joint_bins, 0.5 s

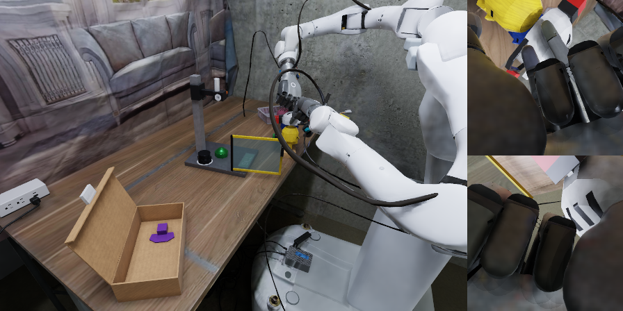R joints 38 -57 -104 -100 -86 64 -46, 384 -125 169, 14 10 -98, 35 -93 -4, 69, tips -52 -122 237, -51 -209 237, -13 -141 136, 7 -140 130, 21 -146 122. L joints 83 51 14 -148 79 -21 -5, 294 -30 174, 49 -24 -83, 49 -72 50, 44, tips -64 144 220, -63 197 221, -25 149 130, -6 151 126, 10 156 118. Camera 98 807 546, 44 -74 -51, -86 -51 0

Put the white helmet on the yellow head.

128 135 129 121 122 122 134 71 128 128 128 128 128 128 128 128 128 128 128 128 128 128 128 128 128 128 128 128 128 128 125 128 128 128 128 128 128 128 128 128 128 128 128 128 128 128
